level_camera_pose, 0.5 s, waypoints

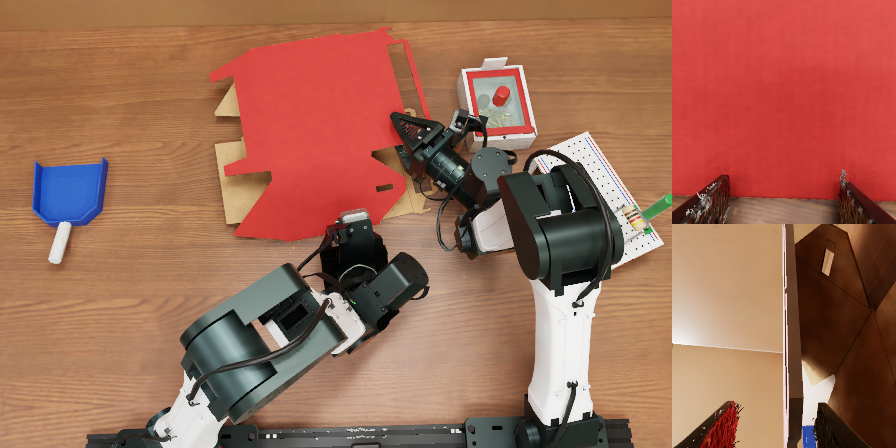R 97 822 460, -71 1 70, 0 100 -1, 33. L 14 894 301, -17 48 86, 98 2 19, 53. Camera 910, 0 94 33, 100 0 0
R524706365429501570500600499033 L504724325483548586598502519053

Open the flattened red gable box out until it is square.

R524707365429502570500600497033 L504723325482548586598502520053
